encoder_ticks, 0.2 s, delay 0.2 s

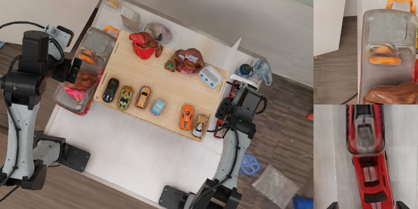R joints -3 95 58 -36 -6 0, 342 -229 59, 28 10 -96, -3 -99 -11, 38. L joints 13 76 97 -84 7 12, 274 273 313, 46 -2 -89, -1 -100 1, 97. Camera 181 -43 1567, 5 2 -100, 38 -93 0
2012,3130,2703,1634,1977,2054,38,2196,2918,3151,1097,2127,2184,97

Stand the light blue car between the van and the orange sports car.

1967,2911,2752,1457,1989,2028,38,2196,2918,3151,1097,2127,2184,98
